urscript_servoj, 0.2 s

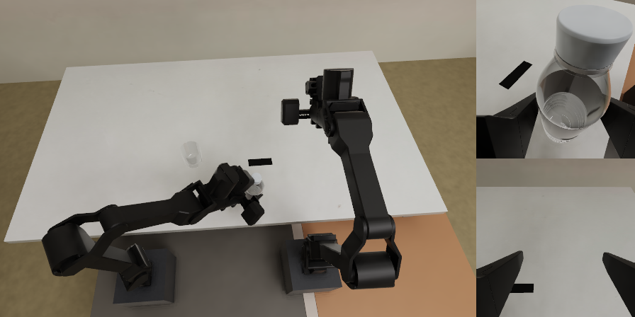R joints -1 70 74 -44 0 0, 352 -255 284, 77 -1 -64, -2 -100 -1, 86. L joints -59 83 38 9 0 0, 204 -90 100, 42 -69 -59, -86 -52 0, 56. Camera -133 -32 856, 51 -2 -86, -7 -100 -1
servoj([-0.0145, 1.2140, 1.2830, -0.7612, -0.0024, 0.0074]) # right
rq_move(0) # right
servoj([-1.0296, 1.4461, 0.6550, 0.1633, 0.0028, -0.0049]) # left
rq_move(89) # left

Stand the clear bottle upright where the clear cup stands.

servoj([-1.0301, 1.4098, 0.6941, 0.0870, 0.0019, -0.0055]) # left
rq_move(119) # left
